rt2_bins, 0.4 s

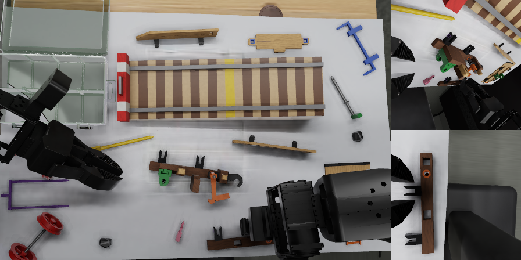R 147 -186 25, -25 -2 -97, -5 100 -1, 25. L 251 89 58, -45 -79 -42, -62 -7 78, 17. Camera 295 -1 699, 7 -10 -99, -1 -100 9

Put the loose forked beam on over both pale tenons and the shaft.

0 126 128 124 128 127 128 255 128 128 128 128 128 128 209
